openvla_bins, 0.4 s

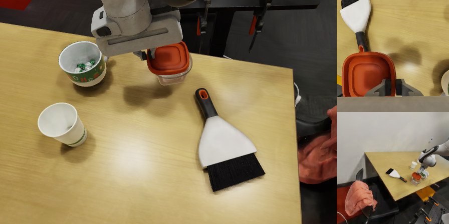R -56 -150 568, 20 44 88, -98 16 14, 7. Camera 552, -1 -47 -89

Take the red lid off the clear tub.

111 163 108 126 155 177 0
